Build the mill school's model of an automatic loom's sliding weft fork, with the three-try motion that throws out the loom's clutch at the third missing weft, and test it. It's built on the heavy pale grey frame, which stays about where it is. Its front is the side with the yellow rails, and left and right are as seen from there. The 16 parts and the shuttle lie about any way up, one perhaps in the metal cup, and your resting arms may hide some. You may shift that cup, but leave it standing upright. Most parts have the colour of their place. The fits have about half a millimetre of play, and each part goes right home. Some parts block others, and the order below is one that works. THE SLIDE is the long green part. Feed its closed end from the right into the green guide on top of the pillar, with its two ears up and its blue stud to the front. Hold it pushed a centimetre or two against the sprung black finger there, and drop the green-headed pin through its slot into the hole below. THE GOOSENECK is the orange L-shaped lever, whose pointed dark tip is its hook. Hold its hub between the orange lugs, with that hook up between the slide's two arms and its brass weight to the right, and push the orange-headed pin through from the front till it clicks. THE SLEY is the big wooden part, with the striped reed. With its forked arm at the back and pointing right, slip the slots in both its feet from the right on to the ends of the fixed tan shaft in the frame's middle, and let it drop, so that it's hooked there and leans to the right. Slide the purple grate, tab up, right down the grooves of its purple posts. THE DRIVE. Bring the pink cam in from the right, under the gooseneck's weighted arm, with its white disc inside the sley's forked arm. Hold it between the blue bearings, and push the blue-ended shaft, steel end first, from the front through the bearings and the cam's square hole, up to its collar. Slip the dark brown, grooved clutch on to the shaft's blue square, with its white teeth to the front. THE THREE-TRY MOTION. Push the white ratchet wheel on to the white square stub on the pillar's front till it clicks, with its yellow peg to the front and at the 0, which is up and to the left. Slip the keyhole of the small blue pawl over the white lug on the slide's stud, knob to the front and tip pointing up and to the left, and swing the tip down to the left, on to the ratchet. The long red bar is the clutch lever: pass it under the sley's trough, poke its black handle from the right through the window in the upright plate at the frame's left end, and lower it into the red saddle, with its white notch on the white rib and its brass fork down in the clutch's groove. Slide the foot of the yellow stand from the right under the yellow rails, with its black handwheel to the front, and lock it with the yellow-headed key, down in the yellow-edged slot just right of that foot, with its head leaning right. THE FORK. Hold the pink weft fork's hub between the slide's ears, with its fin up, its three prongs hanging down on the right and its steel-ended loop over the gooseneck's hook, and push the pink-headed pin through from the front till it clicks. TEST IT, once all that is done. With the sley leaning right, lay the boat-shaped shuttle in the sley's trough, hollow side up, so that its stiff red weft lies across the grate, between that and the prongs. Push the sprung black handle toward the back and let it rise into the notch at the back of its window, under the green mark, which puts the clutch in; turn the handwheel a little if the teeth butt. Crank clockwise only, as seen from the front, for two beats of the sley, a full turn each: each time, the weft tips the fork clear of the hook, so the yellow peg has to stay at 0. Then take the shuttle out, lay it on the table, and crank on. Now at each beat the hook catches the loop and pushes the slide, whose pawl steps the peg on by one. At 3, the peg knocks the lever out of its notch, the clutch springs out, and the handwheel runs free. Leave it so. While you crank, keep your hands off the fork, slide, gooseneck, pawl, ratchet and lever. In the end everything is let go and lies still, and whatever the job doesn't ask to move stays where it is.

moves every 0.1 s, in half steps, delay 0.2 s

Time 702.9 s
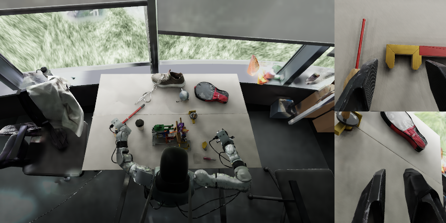C563 R590751348492544590581451531020e592705269 L420784362455577545569498573053e446744300

L500514504
L502510500
L504508500
L506508499
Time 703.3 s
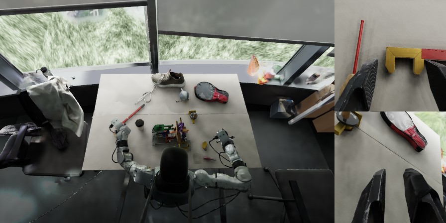C563 R590751348492544590581451531020e592705269 L419785363455577545569498573053e447743301

L506508497
L506508497
L504506498
L502504498
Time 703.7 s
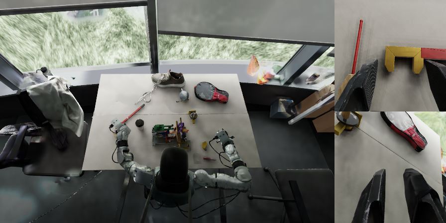C563 R590751348492544590581451531020e592705269 L420786363455577545569498572053e447743301

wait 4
L498500502498502498500
L496500504
L496498502
L496498502
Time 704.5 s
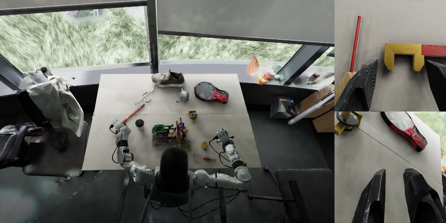C563 R590751348492544590581451531020e592705269 L420787363456578545570498572053e447743301

L496498500500500502460
L496498500500500502460
L498498502500500500460
L498498500500500500460
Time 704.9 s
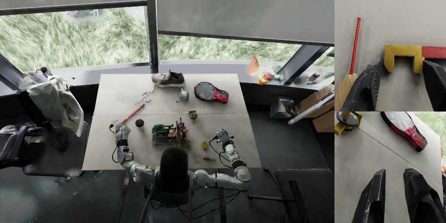C563 R590751348492544590581451531020e592705269 L419787364456578545570498572044e447743302

L498498500500500500460
hold
hold
hold
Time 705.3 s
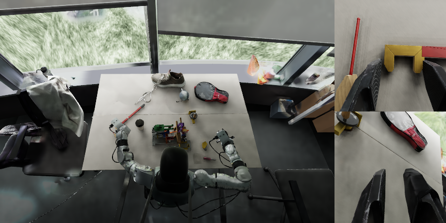C563 R590751348492544590581451531020e592705269 L419787364456578545570498572044e447743301

hold
L500488500
L500480498
L504470496
L509464493
L514460495
L514458495
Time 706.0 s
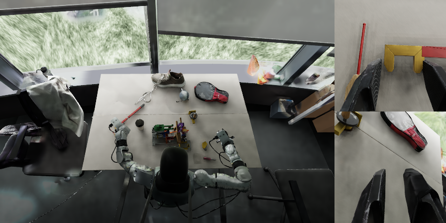C563 R590751348492544590581451531020e592705269 L419782362455578544570500571044e446742300

L510472497
L506486499
L504496502
L502498500
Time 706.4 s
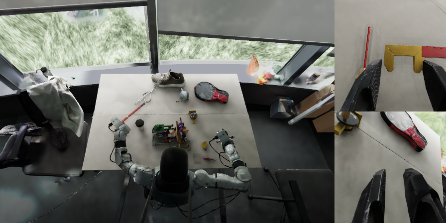C563 R590751348492544590581451531020e592705269 L421777362456578545570499571044e445742299

hold
hold
hold
hold
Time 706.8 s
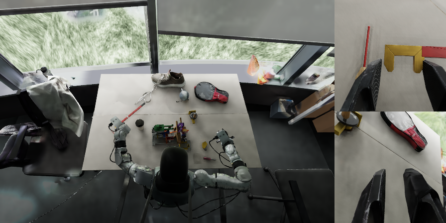C563 R590751348492544590581451531020e592705269 L421777362456578545570499571044e445742299

hold
R492496501506494495500 L510480497506504501490
R484492499511488489500 L519462492512508505490
R470486497516478482500 L536444495525516508490
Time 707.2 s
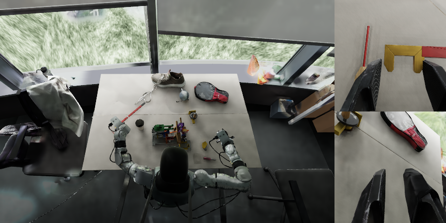C563 R590750348492543590581450531020e592705269 L421777361456578545570498571044e444743297

R459484496520472478500 L546432498535522509490
R455484494522468476500 L552428501541526508490
R455484492524468476500 L552428501541526508490
R453484492524468474500 L550432501541526510490
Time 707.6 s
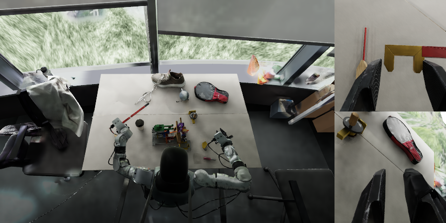C563 R585747347484534593569437535020e592705269 L428769359458567561578493562044e442745289

R455484494524470474500 L550436499539528510490e502520460
R455484494522470474500 L546440498539528512490e505520461
R457486492522470474500 L542442498537528515490
R457484492524470474500 L540446496535528515490
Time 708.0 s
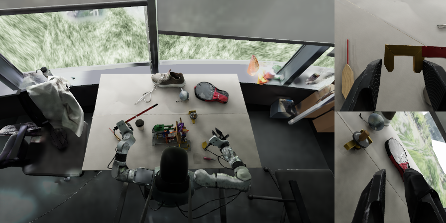C563 R576744346470524593551422536020e592705270 L438759358469550581589484544044e441748281

R455482494524468476500 L542448496535528515490
R455480496524468476500 L542450494535528515490
R457478496526468474500 L542452494535528515490
R457478494526470474500 L540452494534528515490
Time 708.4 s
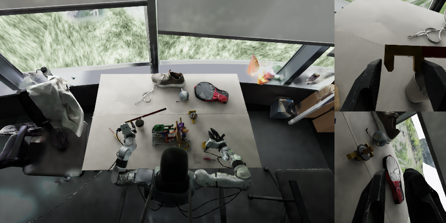C563 R569742345457517589532411533020e592705271 L446751357483531593596485523044e441749275

R457480494526470474500 L539454492532530517490
R455480494524470476500 L541460492532530517490
R455480496524468476500 L541462492530530517490
R455480496524468476500 L541464492530532519490
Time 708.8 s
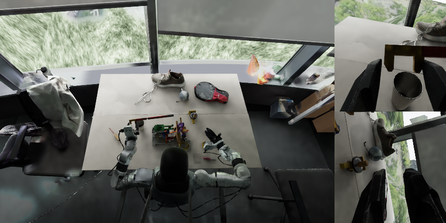C563 R562738343444512582512403522020e592705273 L453744356500512599600491501044e441749270

R459480494526470474500 L541468490528532522490
R459480494526470474500 L541472490526532522490
R457480494526470474500 L539474490524530522490
R457480494524470476500 L539476490522530524490
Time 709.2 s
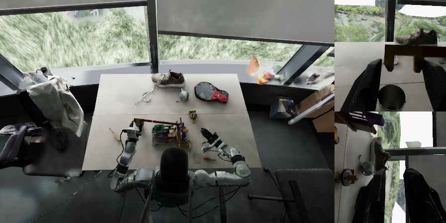C563 R555735342431511572493401508020e591704275 L462738355520496598598503480044e441749268

R455478494526470476500 L539478488522530524490
R455480494526470476500 L539482490522532524490
R455480494526468476500 L539480490522532524490
R457480494526470476500 L539482490520532526490
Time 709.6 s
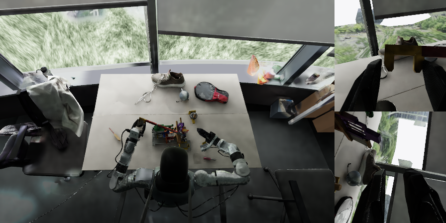C563 R547733340421513559478403492020e591703277 L470733353541487590590519462044e440748269

R457478494524470476500 L539486490518530526490
R457478494526470474500 L539488490518530526490
R455480494524470474500e496502520 L537488491518530526490
R459482496526470474500e496502522 L537490491517530529490
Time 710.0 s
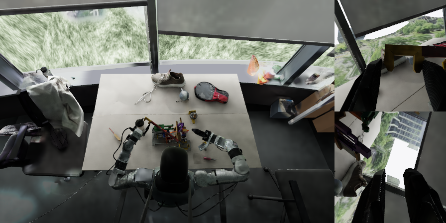C563 R540730338413518545467409473020e590702280 L477729351561484578576538448044e439746273

R457476496528470475500 L537492491517530529490
R454468498530468475500 L537494491515530529490
R455476496528472475500 L535496493515528529490
R452484498526472476500 L535498493513528531490
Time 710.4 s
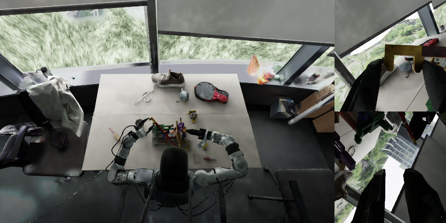C563 R532728337409527531461420454020e589702285 L485726349578489562556556439044e438743279

R446486499526472476500 L535500493513526531490
R462490501517482484500 L535500493513526533490
R486490505509494493500 L536500495511526533490
R501492506 L534502495511524533490
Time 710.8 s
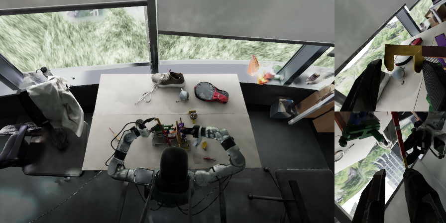C563 R523727336409536519460433437020e586700290 L493724347589500546532571437044e438740286

R498492504 L534506495509524533490
R496492502 L534506495509524533490
R496492502 L534504497509522535490
R498492502 L532508497507520535490
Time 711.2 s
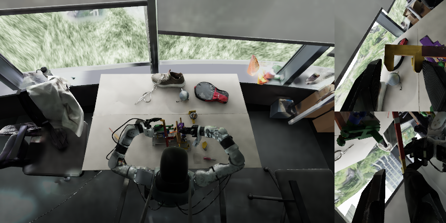C563 R524727336409537520459434437020e586699291 L500723345594516530505580441044e439735294

R498494502 L532508499507520537490
R498496502 L532510501507518537490
L532510501507518537490
L518510502502510524490
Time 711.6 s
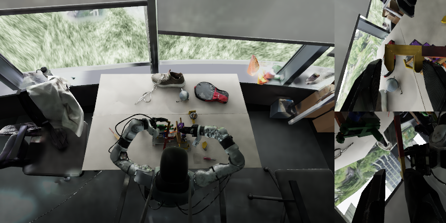C563 R523726337409537520459435436020e586699291 L507723343592536518478583449044e442730302

L516508505502508522490
L518506502502508522490
L522500504504510522490
L512504505501504514490
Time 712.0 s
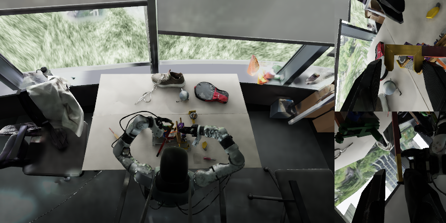C563 R523726337409537520460434436020e586699291 L511723342586550511460579454044e445727308

L511502505501502512490
L512500505503504512490
L516496505503506514490
L516498505503506514490
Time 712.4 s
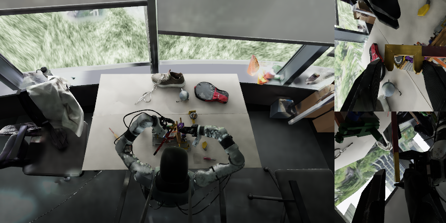C563 R523726337409537520460434436020e586699291 L514724342581558508450576458044e449724312

L514498505503504514490
L509498505501500508490
L505498508
L503496508
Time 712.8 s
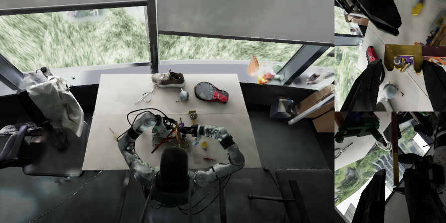C563 R523726337409537520460434436020e586699291 L516724341576565506442572462044e451722314

L503494508
L503492506
L503492506
L502494504
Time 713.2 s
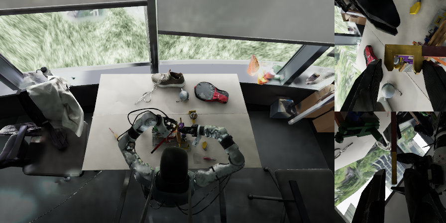C563 R523726337409536520460434436020e586699291 L516725341576565506442571461044e452722314

L500496504
hold
hold
hold
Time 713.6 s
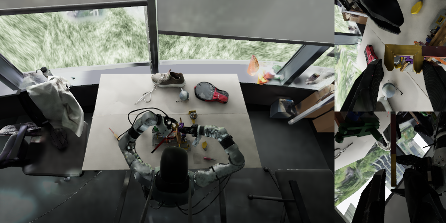C563 R523726337409536520460434436020e586699291 L516724342576565507442572461044e452722315

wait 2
R486504501
R474508502498500502500
R476508500
R480510502
